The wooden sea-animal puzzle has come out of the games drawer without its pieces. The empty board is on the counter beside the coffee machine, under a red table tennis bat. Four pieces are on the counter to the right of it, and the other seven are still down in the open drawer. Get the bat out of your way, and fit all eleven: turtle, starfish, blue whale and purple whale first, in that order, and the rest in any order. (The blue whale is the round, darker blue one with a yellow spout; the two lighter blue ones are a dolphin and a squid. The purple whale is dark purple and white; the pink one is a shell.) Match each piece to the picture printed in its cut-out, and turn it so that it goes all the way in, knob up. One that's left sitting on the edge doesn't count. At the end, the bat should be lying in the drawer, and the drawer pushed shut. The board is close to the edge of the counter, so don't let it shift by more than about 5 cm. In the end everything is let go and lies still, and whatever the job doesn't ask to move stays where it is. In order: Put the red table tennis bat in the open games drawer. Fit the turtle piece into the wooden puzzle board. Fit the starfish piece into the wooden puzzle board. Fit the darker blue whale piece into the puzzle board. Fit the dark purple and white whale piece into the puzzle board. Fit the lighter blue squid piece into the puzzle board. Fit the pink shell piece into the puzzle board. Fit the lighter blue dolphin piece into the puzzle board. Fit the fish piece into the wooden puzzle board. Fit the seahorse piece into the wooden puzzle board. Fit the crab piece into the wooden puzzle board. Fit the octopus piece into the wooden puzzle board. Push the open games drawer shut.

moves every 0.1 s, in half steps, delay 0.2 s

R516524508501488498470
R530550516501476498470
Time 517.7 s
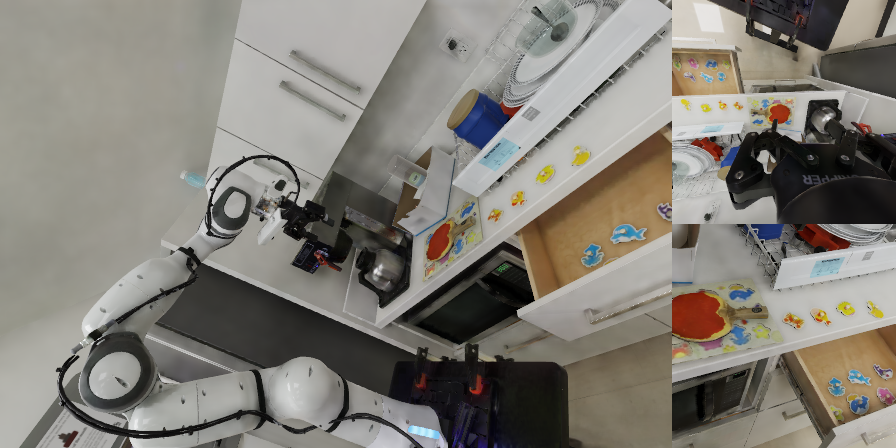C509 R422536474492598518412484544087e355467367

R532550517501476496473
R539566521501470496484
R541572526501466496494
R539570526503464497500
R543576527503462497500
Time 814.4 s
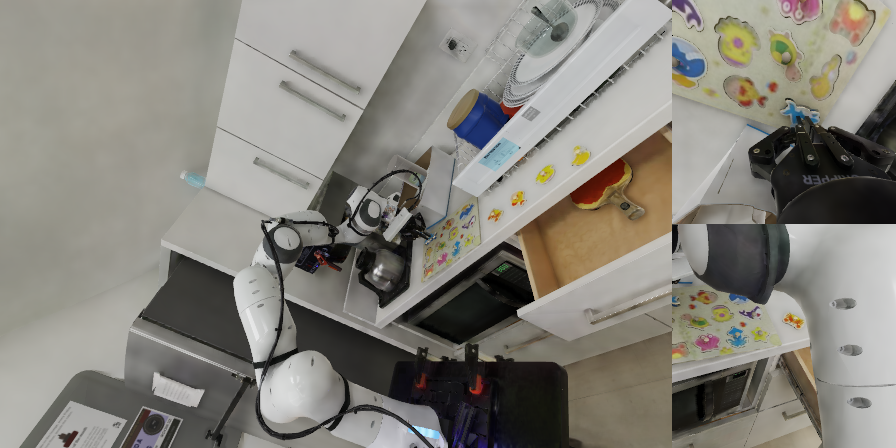C509 R439636543495600505401494514011e397508450

hold
hold
hold
hold
hold
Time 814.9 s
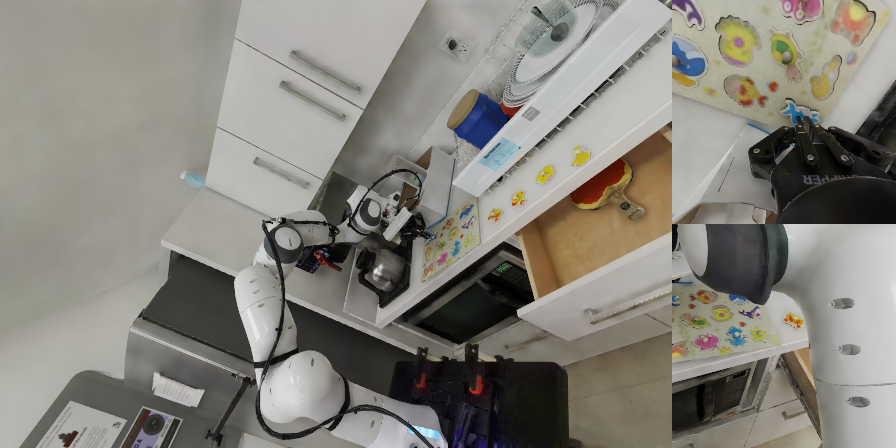C509 R439636544494600505401494514011e397509451

hold
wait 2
R500500500500500500515
R500500500500500500515
R500490500500500500515
R500482500500500500506
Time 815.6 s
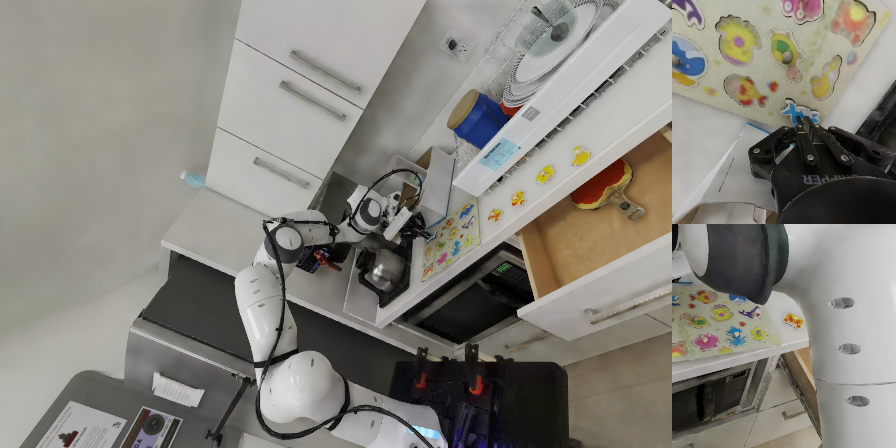C509 R439636544494600505401494514019e397509451

R498466499
R499454497
R496458494
R495466490
R494478487
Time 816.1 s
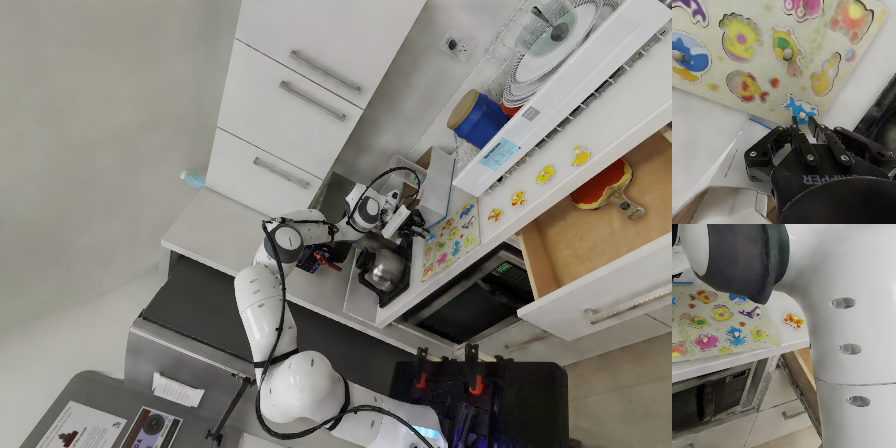C509 R440633546494600505401494514025e397509450

R494486487
R494488487
R494488487
R494488487
R494490487
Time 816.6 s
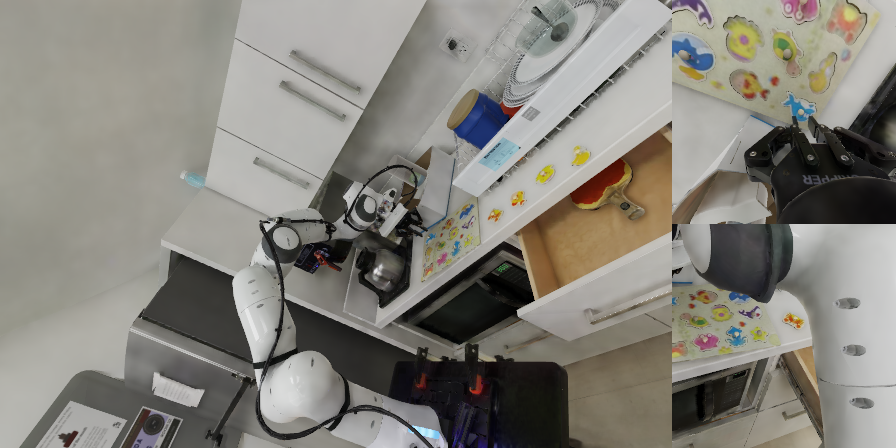C509 R440631546494600505401493514025e397507450

R496494488
R497498490
R498500495
hold
hold
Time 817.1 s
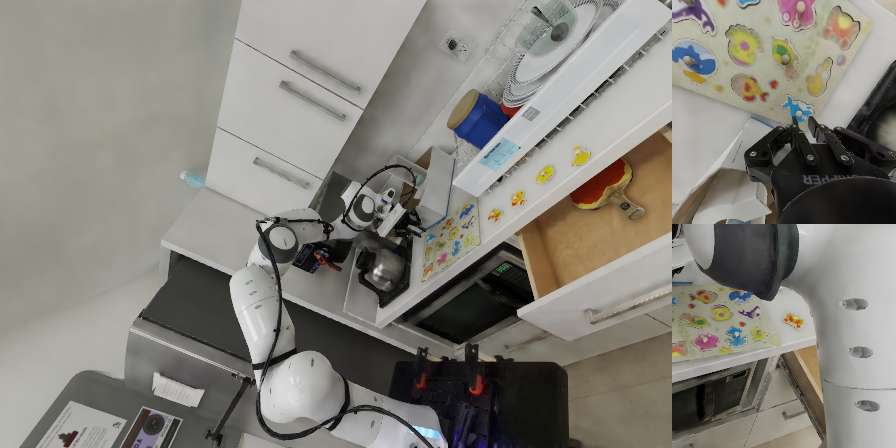C509 R439630544494600505401493514025e397506449

R503502503
R502502505
R502502505
R502502505
R502502505
R502502507
R500502506
R500502504
R500502504
R501502503
hold
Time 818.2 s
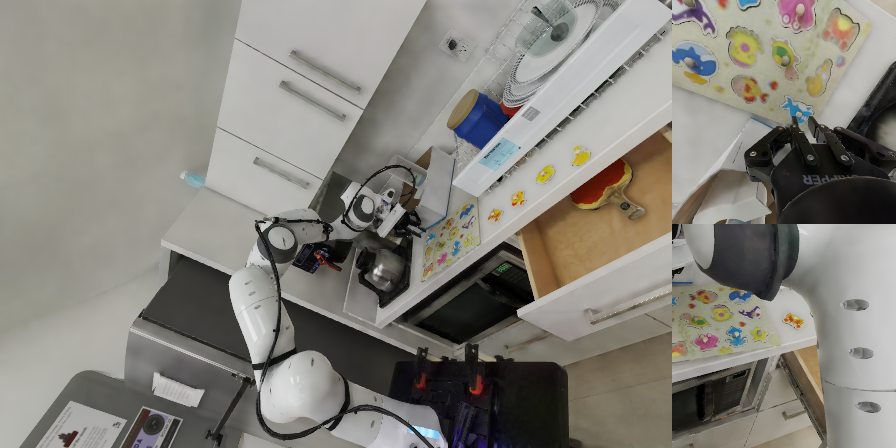C509 R439630544494600505401494514025e397505449

R517492479500504500506
R532482455498506499506
R533480453498506499505
R536480434
R537484424499504502500
R542488411499504502500
R530490428
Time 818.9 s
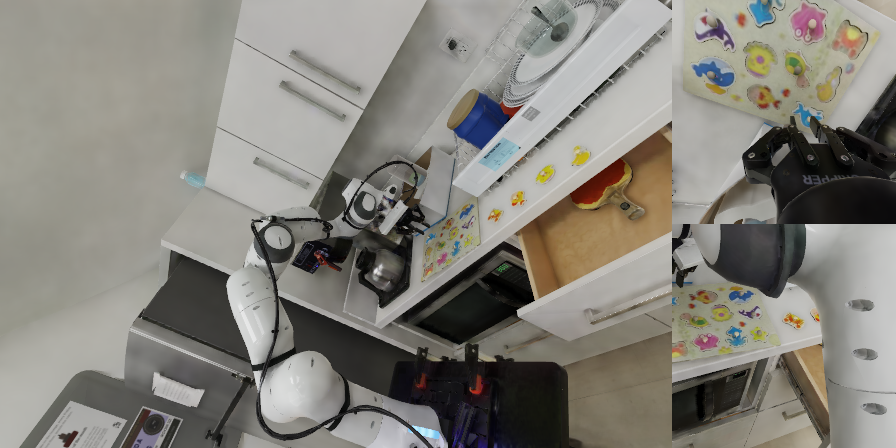C509 R446629537496600504402496518032e398503446

R530490426501502503500
R529490425501504503500
R535490415
R524490432499502502500
R527488429499502502500
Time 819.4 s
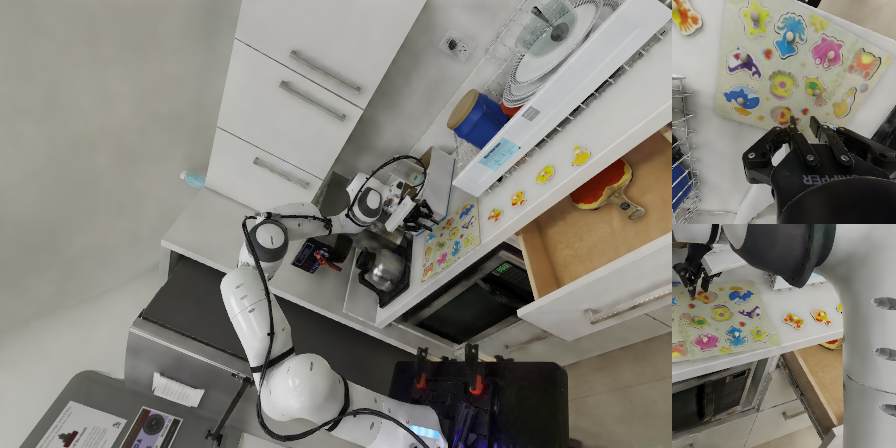C509 R455629525497600503403496522032e400499442

R530488428499504502500
R536488417
R527490435
R530490432501502503500
R531490430502502501500
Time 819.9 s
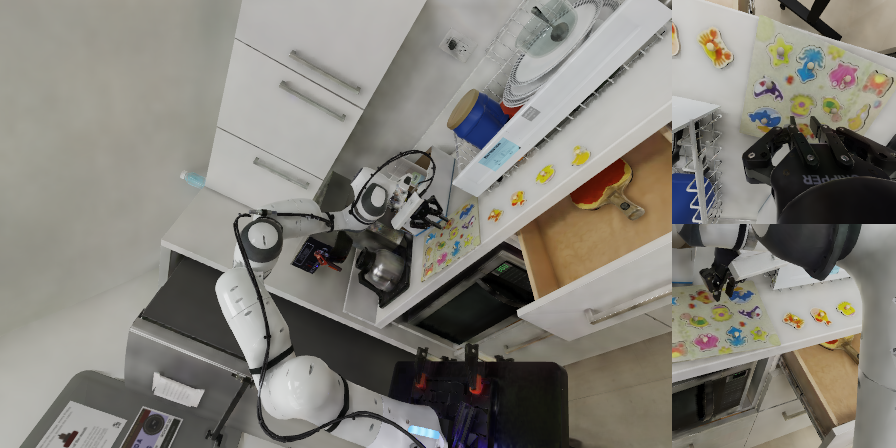C509 R463628512497600502403497526032e402495437

R538490423502504501500
R526490437
R531490437501502503500
R535490436499502502500
R542492428
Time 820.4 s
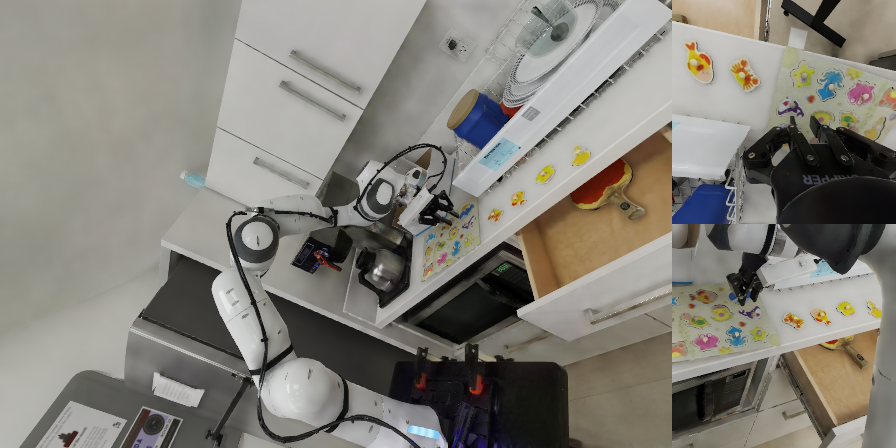C509 R471628501498600502404498529032e405493433

R530492443
R535492443502502501500
R540492440
R549492433502504501500
R535492447
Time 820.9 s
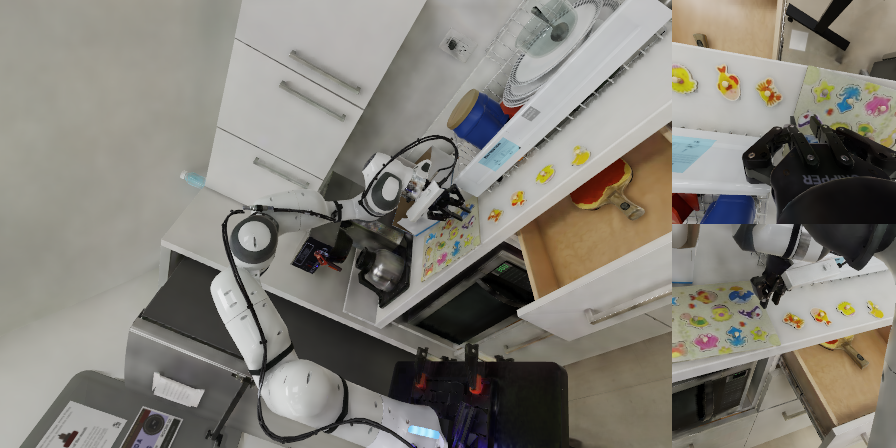C509 R480628490499600501405499532032e408493430

R541492449
R546492451501502503500
R557492445499502502500
R545492460
R549496461501502503500
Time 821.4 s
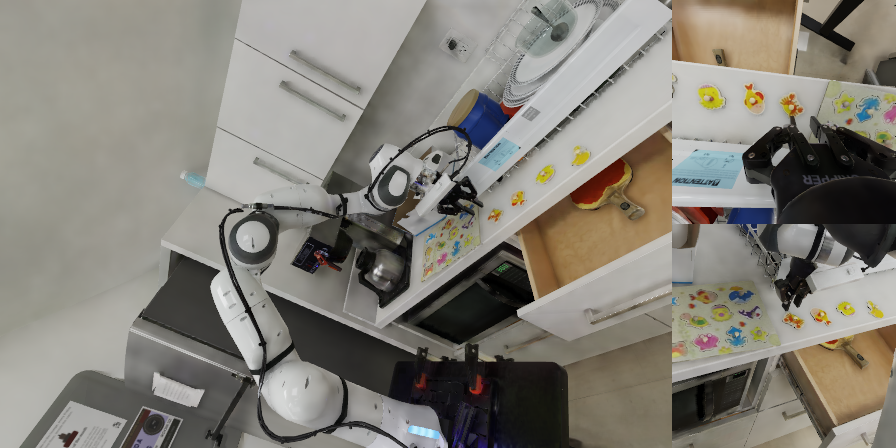C509 R490628479500600500407500536032e411493427

R548500465
R550502465500502504500
R549504467
R539506476
R532514484499498504500
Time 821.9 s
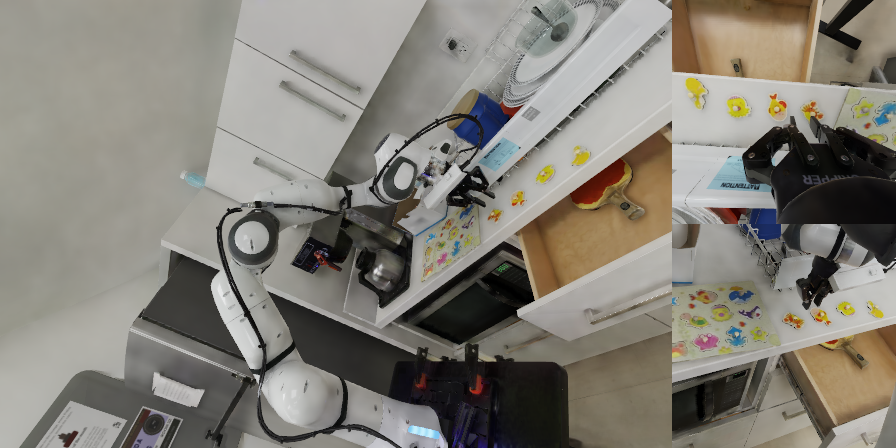C509 R499626471501600501408501539032e414493424

R525518490
R521520491
R520520493500498506500
R520518493
R520518493500500504500
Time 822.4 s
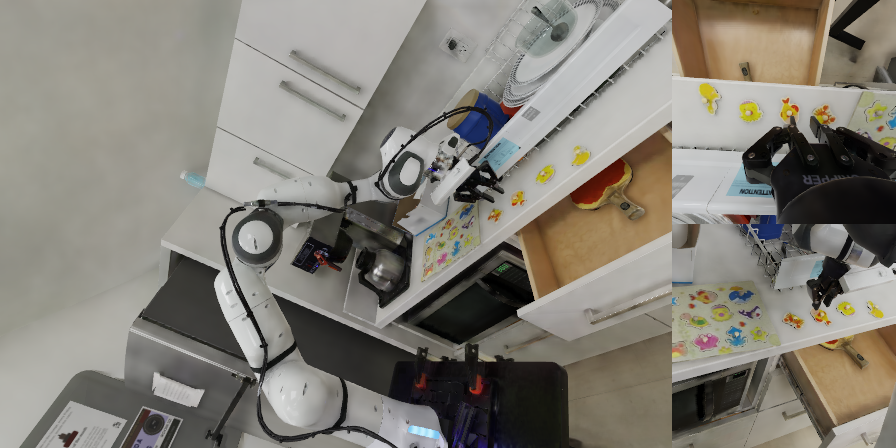C509 R503628467502600500408502540032e416495423

R520516493
R515514495
R511512498
R508510501
R507508503
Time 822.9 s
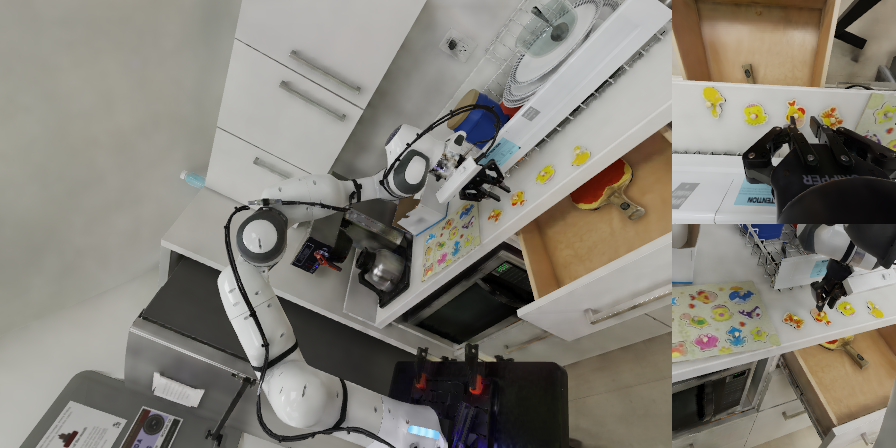C509 R506629466502600500409502541032e418497423

R507506505
R505506504
R503504503
R499504502
hold
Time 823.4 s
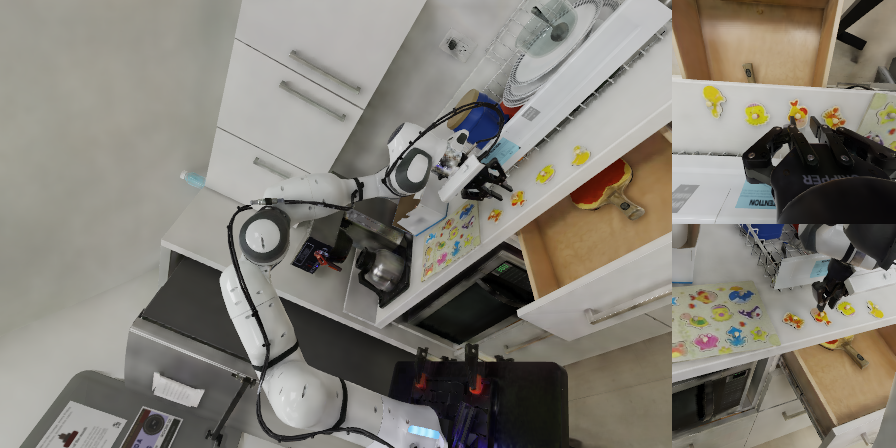C509 R507630466500600500408501540032e419498424

hold
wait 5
R503512499
R504522500
R504524500
R506530500
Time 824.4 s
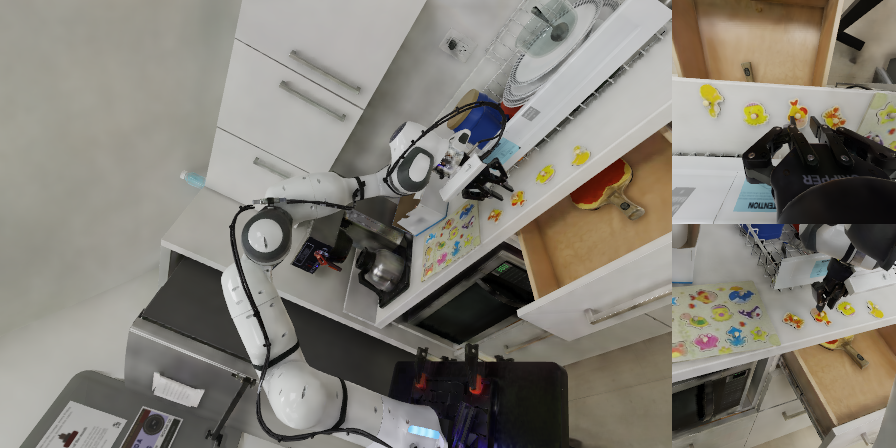C509 R507631466499600500408499540032e420499423

R507530503
R509528504
R511528504
R513520505
R513520505
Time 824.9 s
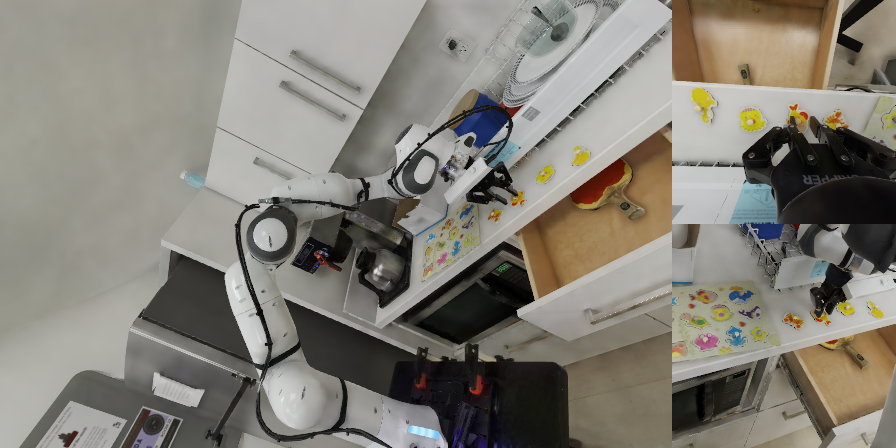C509 R506635465498600499408498540032e421501424

R513522505
R513522505
R513518505
R512512507
R510508506
